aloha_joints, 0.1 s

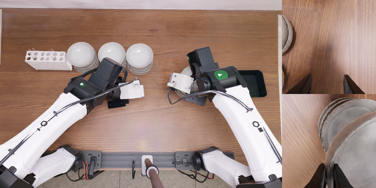R joints 15 77 64 -67 8 -58, 254 -203 160, 20 -9 -97, 94 -27 22, 10. L joints -32 79 56 -42 13 49, 247 47 140, 22 -42 -88, -97 -15 -17, 37. Camera 59 -4 785, 28 -1 -96, 1 -100 1
[-0.556, 1.376, 0.979, -0.741, 0.235, 0.855, 0.38, 0.258, 1.347, 1.125, -1.170, 0.146, -1.018, 0.10]

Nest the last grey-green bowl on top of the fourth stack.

[-0.555, 1.376, 0.979, -0.741, 0.236, 0.855, 0.39, 0.279, 1.307, 1.113, -1.135, 0.165, -0.981, 0.00]
